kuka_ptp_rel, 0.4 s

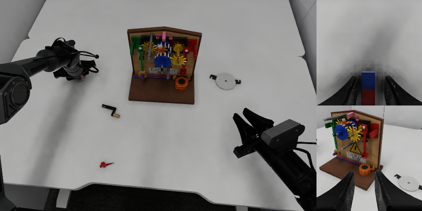R joints -14 70 -10 -57 -58 28, 285 -219 220, 84 52 -17, 53 -85 0, 22. L joints -4 132 -94 25 36 -51, 519 315 14, 36 21 -91, 48 -88 -1, 29. Camera 16 -43 702, 50 5 -87, 10 -99 0

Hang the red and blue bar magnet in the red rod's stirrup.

R: GRIP(22.4)
L: PTP_REL {A1 0.01, A2 0.08, A3 -0.14, A4 -0.04, A5 0.06, A6 0.03}
L: GRIP(30.5)
